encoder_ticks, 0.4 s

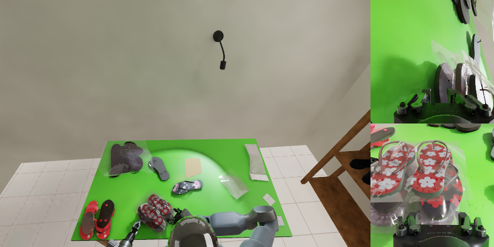R joints -15 54 -67 112 65 -16 33, 357 115 16, 44 63 -64, 78 -62 -7, 66. L joints 111 -63 -47 -118 -98 19 -4, 332 297 27, 82 -26 -51, 38 -43 82, 30. Camera -53 22 1300, 70 -4 -71, -7 -100 -1
1882,2664,1280,3321,2789,1863,2425,66,3312,1331,1511,708,935,2269,1999,30

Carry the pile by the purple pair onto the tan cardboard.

1883,2664,1280,3321,2791,1863,2421,26,3307,1331,1518,711,942,2264,1997,0
